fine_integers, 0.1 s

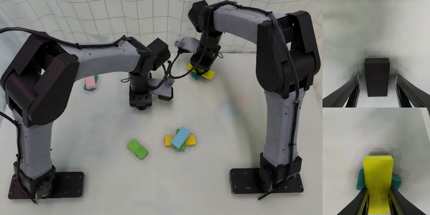R 383 -160 28, -1 1 -100, 85 -52 -1, 30. L 269 47 17, 0 0 -100, -100 1 0, 55. Camera -89 2 716, 43 -2 -90, -2 -100 1
38293,-16026,2792,-27345,-15310,49,3044,26920,4734,1675,-22083,22313,4,5494

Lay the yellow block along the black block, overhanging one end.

38293,-16026,2793,-27345,-15310,49,0,27303,4501,3147,-22159,22196,-295,5548
